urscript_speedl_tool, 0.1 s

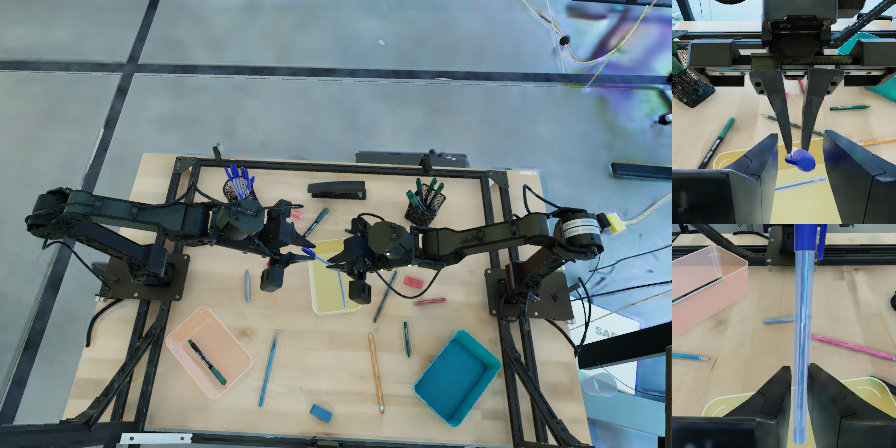R 1 864 301, -86 51 4, 5 0 100, 7. L -51 796 303, 87 49 -4, -5 1 -100, 24. Camera 1039, 1 91 42, 100 -1 0

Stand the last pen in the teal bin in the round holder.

speedl(in_tool([0.001, 0.009, 0.001, -0.05, 0.00, -0.06]), a=5) # right
rq_move(255) # right
speedl(in_tool([-0.005, -0.002, 0.000, 0.00, 0.00, 0.00]), a=5) # left
rq_move(255) # left
